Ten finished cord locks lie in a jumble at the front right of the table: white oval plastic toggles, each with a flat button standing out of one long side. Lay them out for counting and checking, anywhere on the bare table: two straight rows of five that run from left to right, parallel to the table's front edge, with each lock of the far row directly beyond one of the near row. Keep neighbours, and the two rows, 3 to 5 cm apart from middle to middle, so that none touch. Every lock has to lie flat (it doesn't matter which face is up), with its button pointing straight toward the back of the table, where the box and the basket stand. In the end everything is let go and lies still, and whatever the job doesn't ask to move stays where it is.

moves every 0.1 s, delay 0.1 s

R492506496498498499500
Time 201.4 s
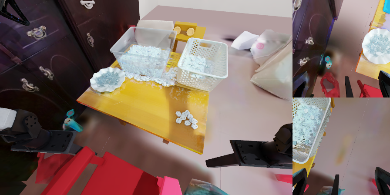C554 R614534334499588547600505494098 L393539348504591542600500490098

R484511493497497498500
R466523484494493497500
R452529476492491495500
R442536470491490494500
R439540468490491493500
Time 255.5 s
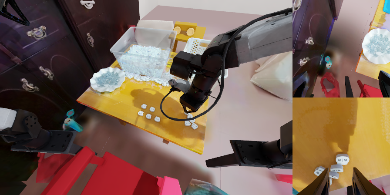C554 R540602306500600496574502567035 L393539348504591542600500490098

hold
R501504501500501500506
R503508501500502500506
R503516501
R503522500
R500522501
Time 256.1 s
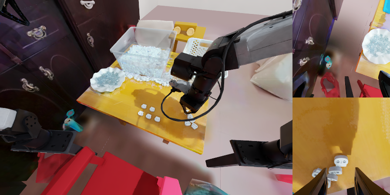C554 R541604306499600497575503567040 L393539348504591542600500490098

R498521502
R498516502
R500511501
R501508500
R502507499
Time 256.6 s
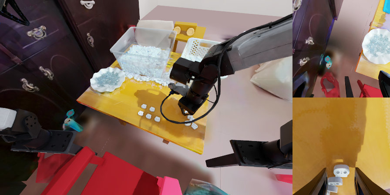C554 R540608307498600498575503566040 L393539348504591542600500490098

R503507498499502498500
R503507498498502498500
R503506498
R502504499
R501502499
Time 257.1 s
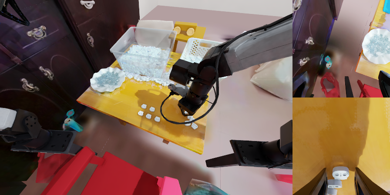C554 R541609307500600497575502566040 L393539348504591542600500490098

hold
hold
R500500499500500500477
R500500499500500500477
R500500499500500500487
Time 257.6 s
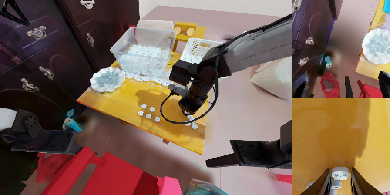C554 R541609306500600496576502565026 L393539348504591542600500490098

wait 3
R499492500500499500506
R498484501
R498472501
R495460502
R490462501501488502500
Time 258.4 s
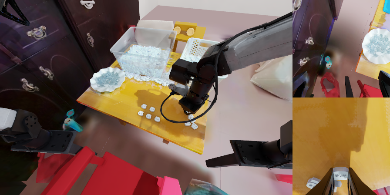C554 R541607306502600495576502565022 L393539348504591542600500490098

R486469499501477502500
R479481497500460501500
R472488495500447500500
R464493495500436500500
R462496495500431499500
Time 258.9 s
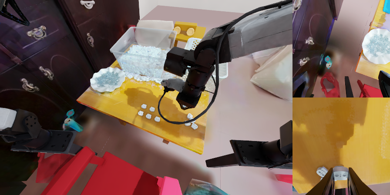C554 R534599307500600496550503587022 L393539348504591542600500490098

R462496496500428499500
R462496497500426500500
R464500497500425500500
R466505496500425499500
R472511495500428499500
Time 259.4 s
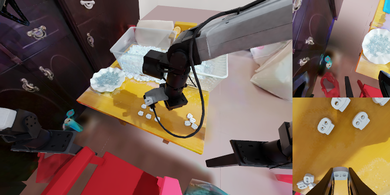C554 R518600307503600498461503592022 L393539348504591542600500490098

R476515495500430499500
R485516497500443499500
R488516499500455501500
R491511500500470502500
R493509499500481502500
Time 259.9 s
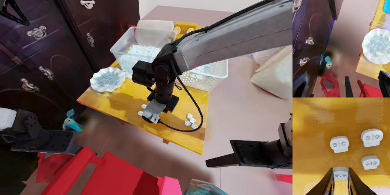C554 R513607307505600499416505554022 L393539348504591542600500490098

R497506497500489500500
R499506496499493499500
R500504496499495499500
R500503496499496499500
R500503496499496499500
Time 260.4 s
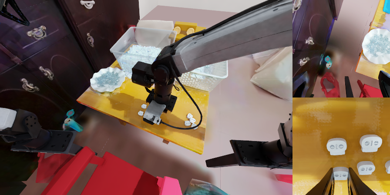C554 R511608307503600500411503546022 L393539348504591542600500490098

R501502495499496499500
R501502496499497499500
R501502496
R500501497
R500501498
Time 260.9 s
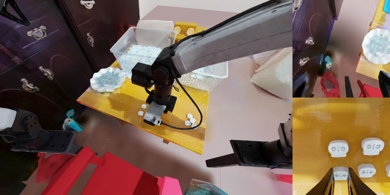C554 R511609307504600500410504543022 L393539348504591542600500490098

hold
hold
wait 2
R500499499500500500514
R500499499500500500512
R500499499500500500507
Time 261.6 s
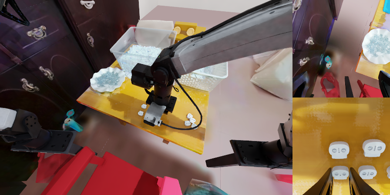C554 R511609306504600500410504542030 L393539348504591542600500490098

hold
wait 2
R499491501
R498484501
R498471501500501500500
R497461502
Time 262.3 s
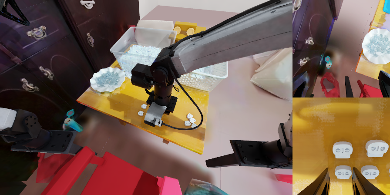C554 R512607306506600499410506542034 L393539348504591542600500490098

R507464497501512502500
R519470492501522502500
R534477486501539502500
R542484482501551502500
R545491481502561502500
